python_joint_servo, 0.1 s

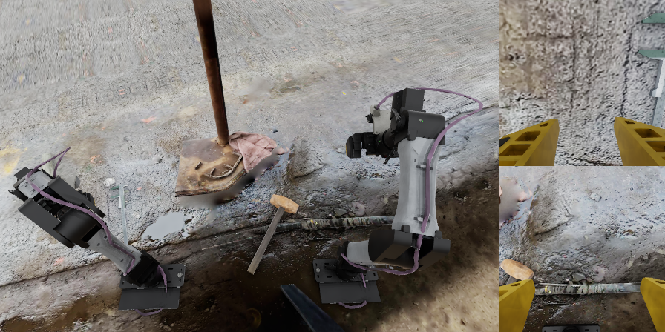R joints -14 76 96 -84 -5 -12, 266 -359 297, 44 -1 -90, -1 -100 1, 94. L joints 54 100 71 -54 8 34, 213 570 71, 18 2 -98, 33 -94 4, 48. Camera -190 -3 916, 56 -1 -83, -3 -100 -1
right.servo_j([-0.238, 1.329, 1.684, -1.472, -0.092, -0.215])
right.gripper.move(0.094)
left.servo_j([0.949, 1.747, 1.232, -0.939, 0.133, 0.600])
left.gripper.move(0.048)

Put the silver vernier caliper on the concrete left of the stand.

left.servo_j([0.859, 1.583, 1.090, -0.940, 0.085, 0.499])
left.gripper.move(0.040)
